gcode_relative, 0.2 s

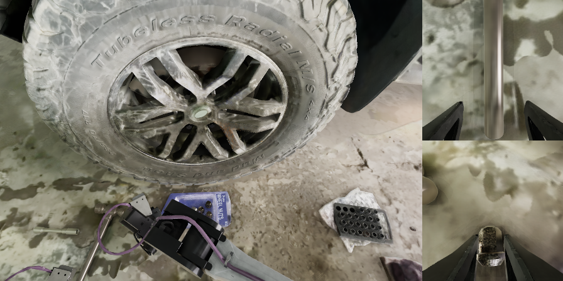R 325 231 15, 57 35 -74, 53 -85 1, 24. L 86 415 35, 44 -11 -89, -20 -98 2, 59. Camera 45 -3 872, 59 -1 -81, -1 -100 1

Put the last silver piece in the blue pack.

T1 G91 G1 X-0.6 Y-0.7 Z-1.3 A-0.1 B-0.2 C-0.4 S0.0
T2 G91 G1 X3.5 Y5.4 Z20.9 A-0.3 B0.1 C0.5 S66.3
